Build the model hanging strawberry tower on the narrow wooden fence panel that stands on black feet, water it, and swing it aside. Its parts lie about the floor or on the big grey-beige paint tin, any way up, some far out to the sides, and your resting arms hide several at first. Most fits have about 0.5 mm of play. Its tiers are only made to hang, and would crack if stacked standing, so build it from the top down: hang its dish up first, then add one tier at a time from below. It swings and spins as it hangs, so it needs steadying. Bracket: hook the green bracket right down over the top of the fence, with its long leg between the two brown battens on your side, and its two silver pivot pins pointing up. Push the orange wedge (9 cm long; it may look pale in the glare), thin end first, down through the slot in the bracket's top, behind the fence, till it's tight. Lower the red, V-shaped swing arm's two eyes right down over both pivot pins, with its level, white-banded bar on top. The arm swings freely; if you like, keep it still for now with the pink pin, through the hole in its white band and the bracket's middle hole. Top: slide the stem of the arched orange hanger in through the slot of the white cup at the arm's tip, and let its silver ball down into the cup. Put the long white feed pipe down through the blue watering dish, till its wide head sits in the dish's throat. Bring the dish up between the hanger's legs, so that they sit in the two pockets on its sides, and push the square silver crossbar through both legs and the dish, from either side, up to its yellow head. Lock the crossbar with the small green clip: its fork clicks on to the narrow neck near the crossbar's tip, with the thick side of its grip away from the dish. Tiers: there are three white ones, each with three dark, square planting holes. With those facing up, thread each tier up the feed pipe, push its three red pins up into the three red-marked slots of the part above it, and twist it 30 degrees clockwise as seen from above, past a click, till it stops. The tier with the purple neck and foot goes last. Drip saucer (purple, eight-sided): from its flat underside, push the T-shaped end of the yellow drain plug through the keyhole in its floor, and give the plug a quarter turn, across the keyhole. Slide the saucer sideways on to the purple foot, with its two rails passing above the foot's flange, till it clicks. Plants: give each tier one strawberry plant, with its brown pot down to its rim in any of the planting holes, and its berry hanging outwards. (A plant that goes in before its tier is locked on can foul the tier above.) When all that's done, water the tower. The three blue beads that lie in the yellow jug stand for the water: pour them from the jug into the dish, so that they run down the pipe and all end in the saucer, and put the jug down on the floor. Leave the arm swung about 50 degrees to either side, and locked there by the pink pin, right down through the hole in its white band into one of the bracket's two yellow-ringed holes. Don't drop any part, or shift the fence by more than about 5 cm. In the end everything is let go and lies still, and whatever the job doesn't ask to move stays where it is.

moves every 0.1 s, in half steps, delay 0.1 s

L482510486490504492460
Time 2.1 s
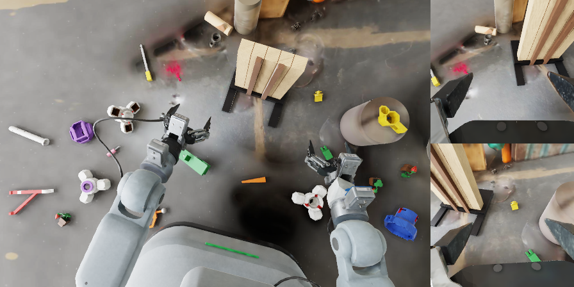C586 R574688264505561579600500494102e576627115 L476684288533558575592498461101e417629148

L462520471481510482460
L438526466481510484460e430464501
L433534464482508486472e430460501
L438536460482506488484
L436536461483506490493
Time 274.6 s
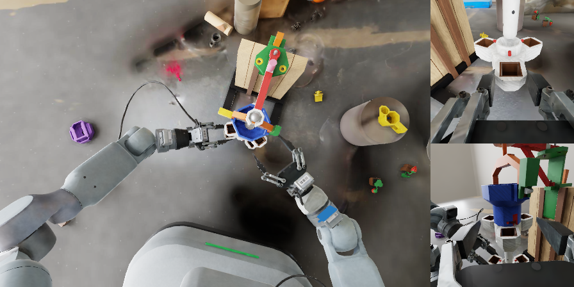C586 R524668261437499578578500563083e584628123 L504713272593535514514501401040e396623209

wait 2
R486502518
R472504536498502499500
R479500530
R480494526
R478496528
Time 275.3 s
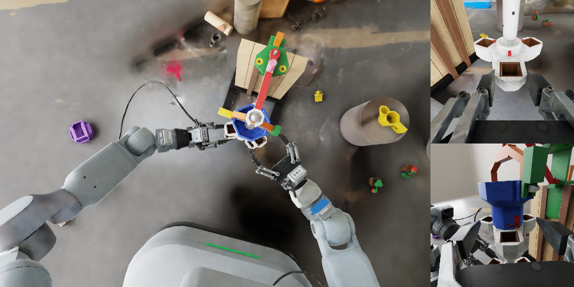C586 R521669265438500579579500562083e582631125 L504712272593535514514501401040e396623209

R476494529
R483498523
R487498520
R488498518
R489498515
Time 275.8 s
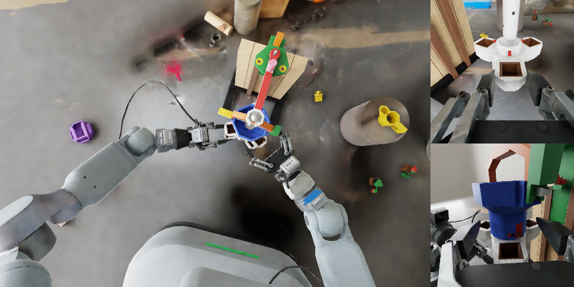C586 R516669271438500579579500562083e579634130 L504712272593535514514501401040e396623209

R489498513
R489498513
R490498511
R494498508
R496498507
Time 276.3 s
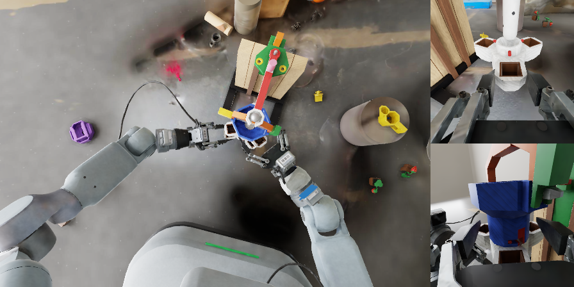C586 R514669273438500579579500562083e577635132 L504712272593535514514501401040e396623209

R497498505502500500460
R499496502502500500460
R499498502500500500460
R499496502500500500460
R499496502500500500460
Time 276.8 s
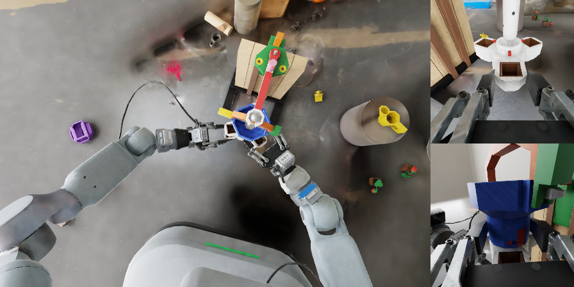C586 R514669274438500579579500562058e577635133 L504712272593535514514501401040e396623209

R499496502500500502460
R498496500
R498498500
R500496502
R500496502
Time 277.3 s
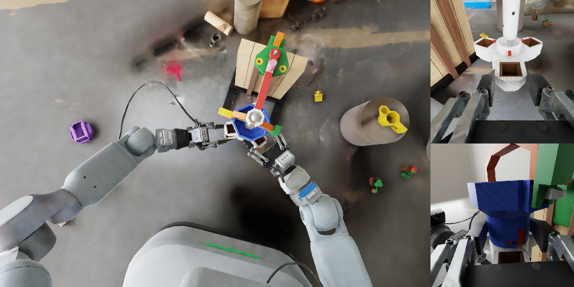C586 R514669274438500579579500562058e577635133 L504712272593535514514501401040e396623209

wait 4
R498498500502488500490 L503504497
R498498499502476500490 L505506495496500499490
R503498503501472498490 L504506493
R501498504500472498490 L499508496
R500500502500472500490 L498506499
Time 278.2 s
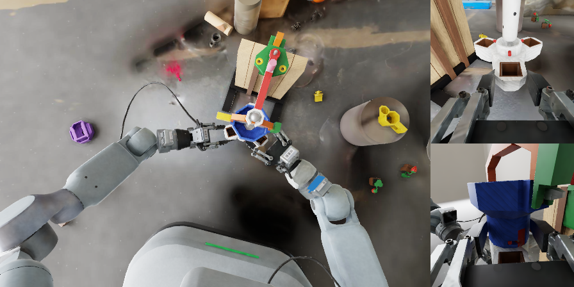C586 R513669273428500569569500572058e583635139 L505712271593534513514500401040e397624208

R500500502502472500490 L498504499
R500500502502472500490
R501498504500472500490 L500504498
R503500503500472500490 L500504498
R503500503502472500490 L498504499
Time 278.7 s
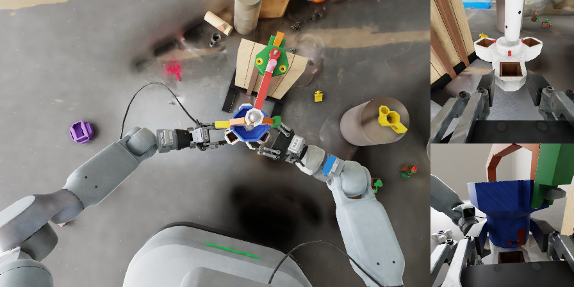C586 R512669272411499545545500589058e590635155 L505713271593534513514500401040e397624208

R503500505502484500490 Le504506491
R502500508 Le504506491
L498504500
L498504499
L500504498
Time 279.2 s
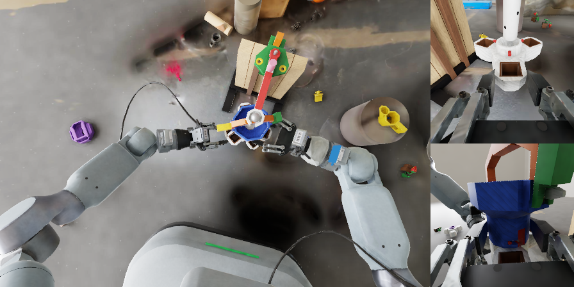C586 R513669273407500537537500593058e591635163 L505713271593534513514500401040e397624207

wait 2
L498494499500500502490
L496484499
L498476499
L502474500
L502474500
L502472500
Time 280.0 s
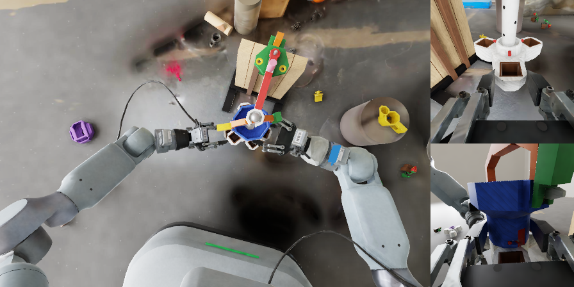C586 R513669273407499537537500593058e591635163 L504709271593536513514500401040e394622207

L502482500
L502492500
hold
hold
L500474500
L500450500
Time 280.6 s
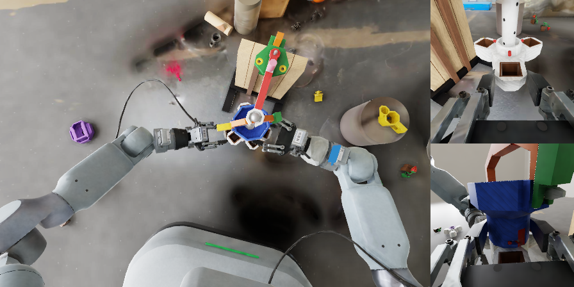C586 R513669273407499537537500593058e591635163 L504706271592536513514500401040e392620206

L504434501
L508432498
L505456497
L503482497
hold
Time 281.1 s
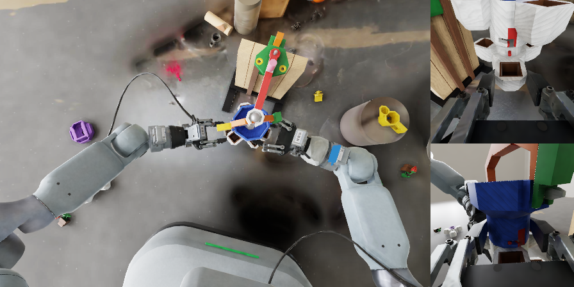C586 R513669273407499537537500593058e591635163 L504694272593535513514500401040e386614206

hold
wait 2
L502494500502498501490
L500490500
L501486498
L500486502
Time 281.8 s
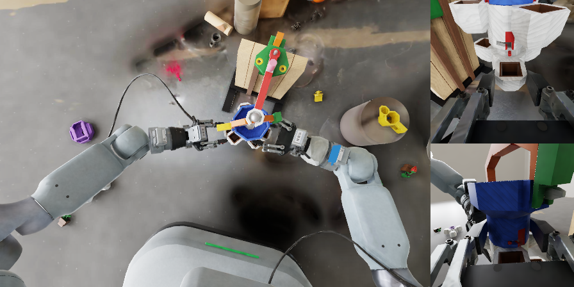C586 R513669273407499537537500593058e591635163 L504693271592536514515501401040e385614205

L500484502
L500484502
L500484502
L500486500
L500492500
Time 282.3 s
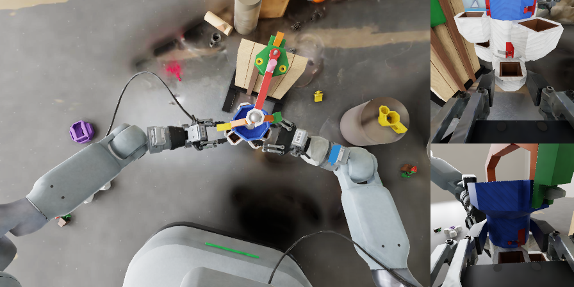C586 R513669273407499537537500593058e591635163 L504690271592536514515501401040e384612205

L500496502
hold
hold
L500498506500514500490
L501498510500526498490
L500500516500530500490
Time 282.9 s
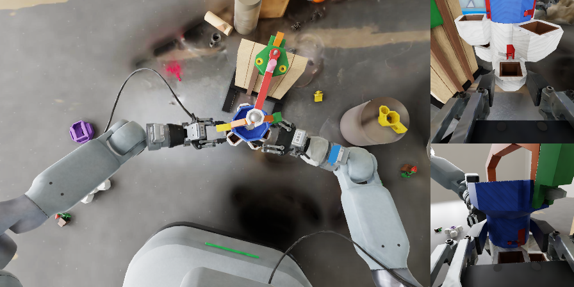C586 R513669272407499536536500593058e591635163 L504689271593536511512500401040e384612206

L500500516500530500490
L500500516500532500490
L502500516500532500490
L502500516500532500490
L504500515502530500490
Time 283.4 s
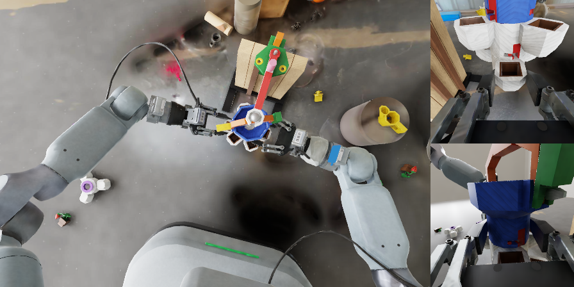C586 R513669272407499536536500593058e591635163 L504689274592536484483499401040e394616220

L504500515500530500490
L504500515500532500490
L503500512500518500490
L502502508
R497502495
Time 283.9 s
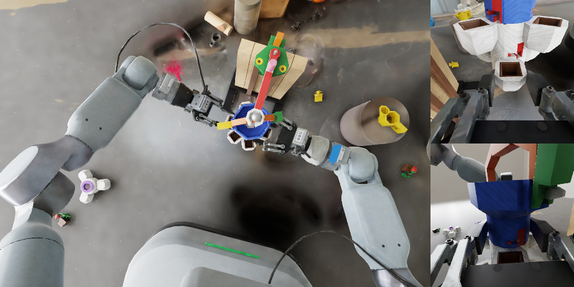C586 R513669273407499537537500593058e591635163 L505689277585536462460500409040e408618234

R497500497
R497500497
R497500497
R497500497
R497500497
R497500497
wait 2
L500500500500500500522
L500500500500500500522
L500500500500500500519
R503498503 L500500500500500500507
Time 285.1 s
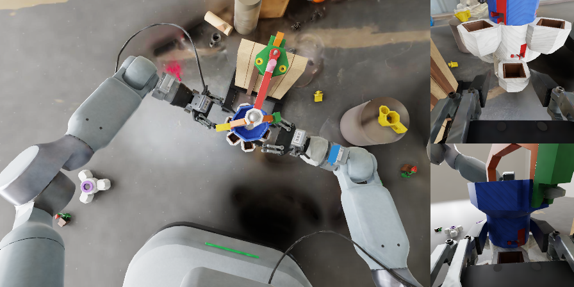C586 R512669272407500536536500593058e591635163 L505689276585536462459499409057e409618234

R503498503
R503498503
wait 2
L476492510
L454482520
L440476532
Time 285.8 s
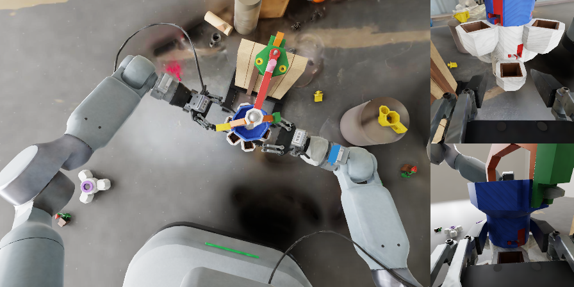C586 R513669273407499536536500593058e591635163 L503688277585535461458499409060e408617235

L441476534
L459490517503508514500e483460529
L475504500507518527500e485450539
L481508482510526531500
L478510477510526531500
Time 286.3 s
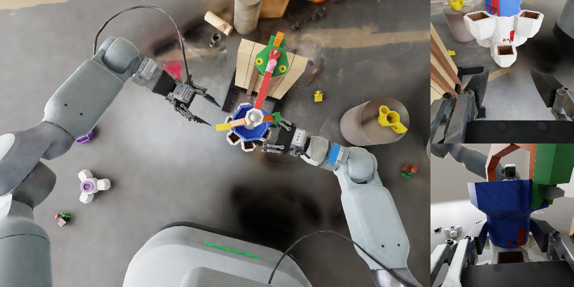C586 R513669273407499536536500593058e591635163 L491686281579545458454497411060e404610239

L467516475510522531500
L464514474510522531500e482450525
L459516467510522532500e477446524
L452518465511522534500
L450520459510518532500
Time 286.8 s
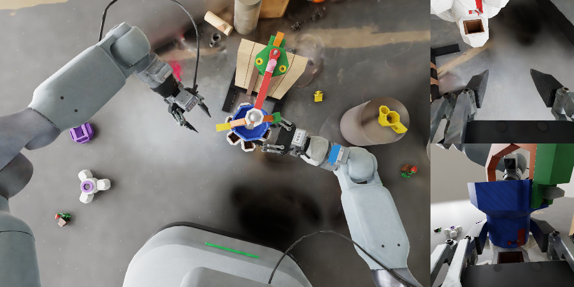C586 R513669273407499536536500593058e591635163 L482690275553568449439489421060e400599245

L450520457512516532500
L448518458514514530500e471456501
L452516457513512528500e474454503
L443518457513510528500
L445516454513508526500
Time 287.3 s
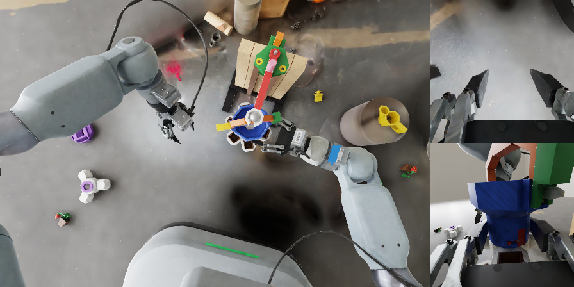C586 R513669273407499536536500593058e591635163 L466697266521586455435478427060e393590244

L447516456514504523500
L449514455516500521500
L447514454513498519500
L446516452513496519500e469476477
L445516454515492519500e468476473
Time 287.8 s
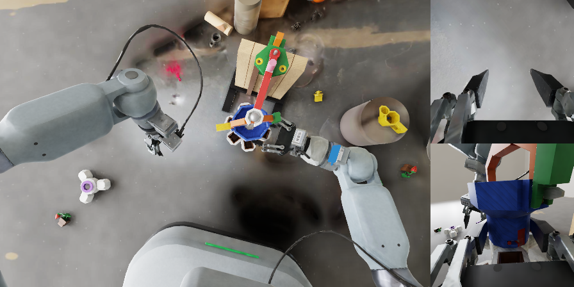C586 R513669273407499536536500593058e591635163 L450702257502594467441475424060e385584238

L443514455515492517500
L445512456514488515500
L445514454514486515500
L443514455514484513500
L442512453514482513500
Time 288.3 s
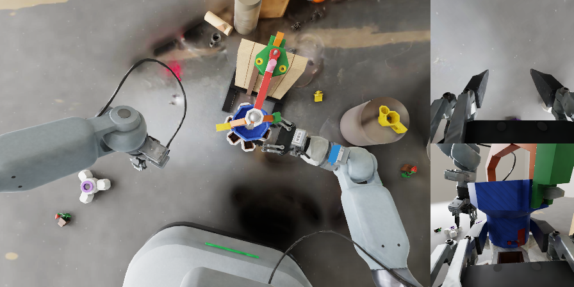C586 R513669273407499536536500593058e591635163 L436705249490598480453478415060e378580231

L439512456516480513500
L442512457514478513500
L439512456512476514500
L438514460510476508500
L462508473505486505500e474536407
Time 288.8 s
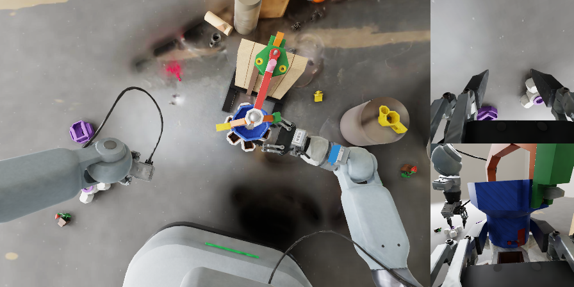C586 R513669273407499536536500593058e591635163 L421709241482598491473486405060e372576221

L489500488504494507500e485588378
L479504483509482510500e497624319
L440508466513468517500e512634266
L397510452516454523500e526620246
L358510439518444529500e542600237
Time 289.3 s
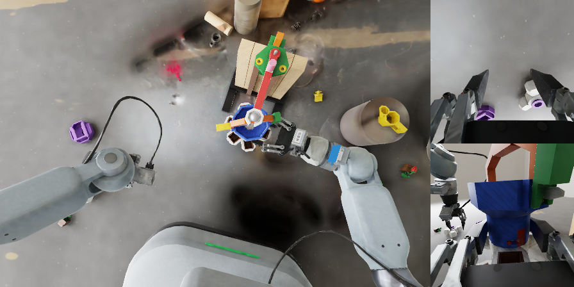C586 R513669273407499536536500593058e591635163 L420712239480598497478492403060e370590200

L360504439511452526500e539564288
L366506435506458523500e535528345
L404512454506468515500
L457508484506484507500
L465512484e525516452
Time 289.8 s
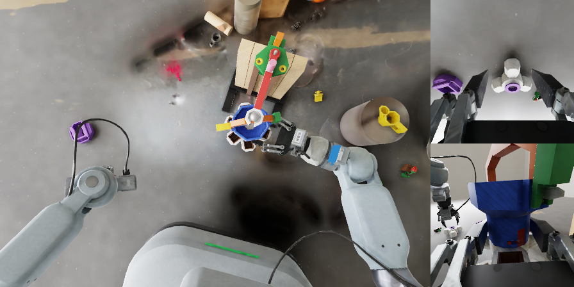C586 R513669273407499536537500593058e591635163 L397714230466594497508500400060e377603165

L462516487e530518449
L458520482
L471510491
L483512492e525520475
L488518495e534528471
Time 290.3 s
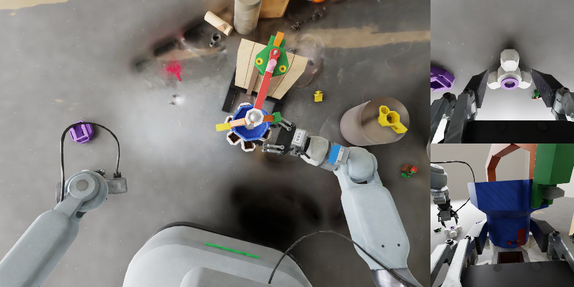C586 R513669273407499537537500593058e591635163 L390717228466594497510501400060e381604158

L490520492
L485512500
L489512499
L491512498e525520485
L493512498e529524482
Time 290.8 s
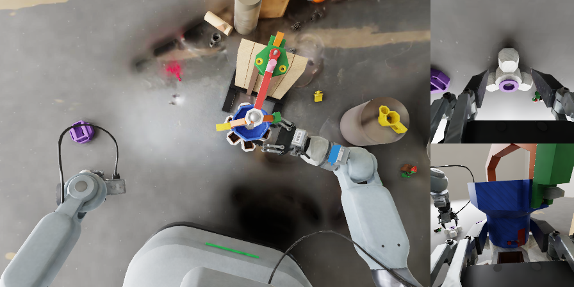C586 R513669273407499537537500593058e591635163 L387721226466594497510500400060e385608154

L493512498
L492506502
hold
hold
hold
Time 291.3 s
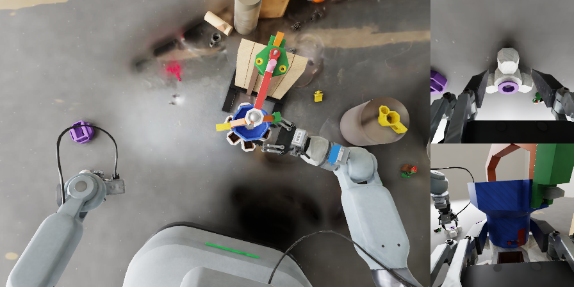C586 R513669273407499537537500593058e591635163 L386723226466594497510500400060e389611151

L496516499
L489534499
L486544493
L486540493
L490526494e524522496
L493522496e526522495
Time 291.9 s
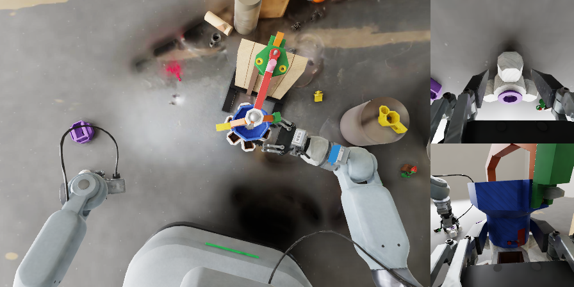C586 R513669273407499537537500593058e591635163 L383731226466594497510501400060e391614152

L493520498
L490516501
L494514500
L495514497
L495516497
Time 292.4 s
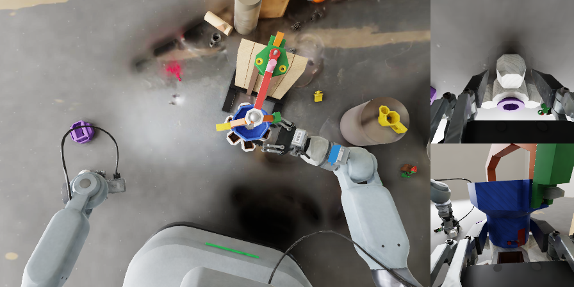C586 R513669273407499537537500593058e591635163 L381735226466594497510501400060e395617152

L495516497e515514500
L500510498e514512498
L500504498
L496502501
L496502501499500502460
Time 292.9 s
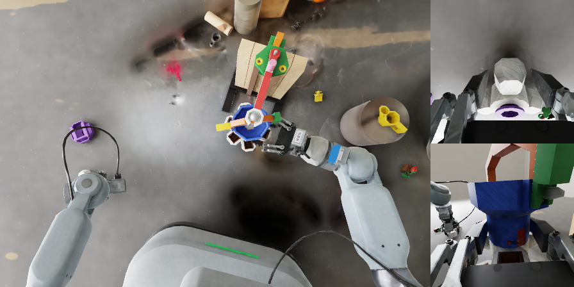C586 R513669273407499537537500593058e591635163 L381737225466594497510500401060e397619152

L498502500499500502460
L500500500500500500460
L500500498500500500461
L500500498500500500461
L500500498500500500461
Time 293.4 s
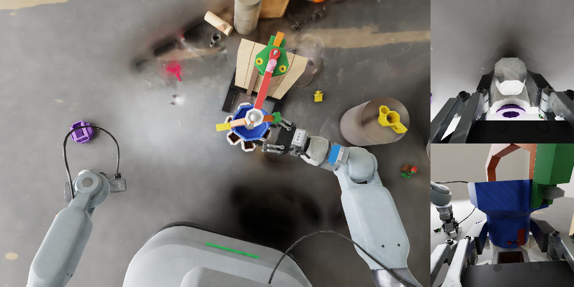C586 R513669273407499537537500593058e591635163 L381738226466594497510500401040e397619152

hold
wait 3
R500500500500500500522
R500500500500500500522
R500502498500500498519
R499506496500500498506
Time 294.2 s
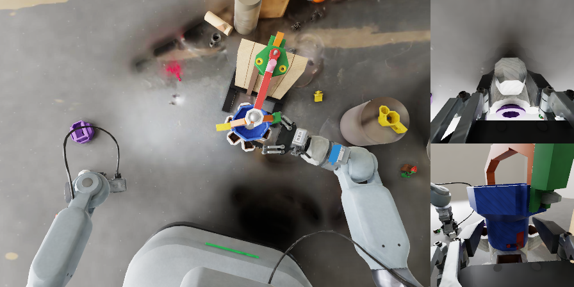C586 R513668273407499537537499593075e591635163 L380738226466594497510500401040e397619152

R499506496
R499508496
R499508496
R525508485 L500470500
R549508475 L500440500
R558510475 L507422513505498495490
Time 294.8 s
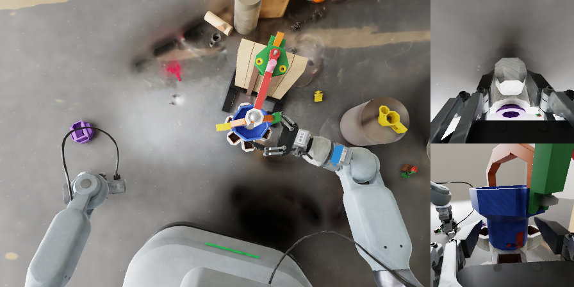C586 R515668272407498537537499593078e592634162 L380734224466594495511499401040e396617151

R548508479 L516422514507496486490
R543508481 L518422512506496482490
R528508487 L507450513506498490490
R523508486490504502477 L514454513506496490490e480470493
R524504479484510508477 L529444507504494484490e475464490
